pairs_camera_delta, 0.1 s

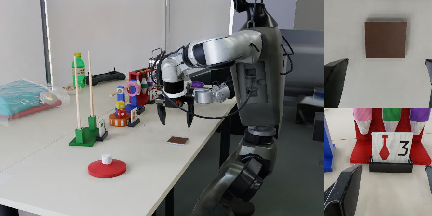R 13 -51 1493, -84 -4 54, 53 -25 81, 57. L 40 42 1090, 7 89 46, 93 10 -35, 70. Camera 400, 0 -96 -27

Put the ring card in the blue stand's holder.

R: position x=+0 y=+0 z=+0 grip=+1 | L: position x=+3 y=+16 z=+7 rotation rx=+0.0 ry=-0.2 rz=-0.4 grip=+1
